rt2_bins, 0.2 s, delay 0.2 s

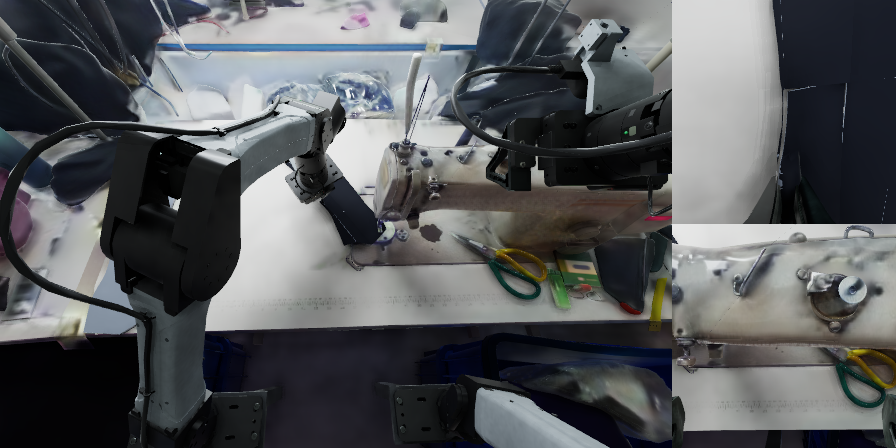R 269 -250 306, 45 1 -89, 0 -100 -1, 98. L 422 17 30, 13 -6 -99, 52 -85 12, 9. Camera 64 -1 561, 47 -3 -88, -3 -100 2

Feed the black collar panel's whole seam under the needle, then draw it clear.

0 128 128 128 128 128 128 0 111 132 126 129 132 156 247
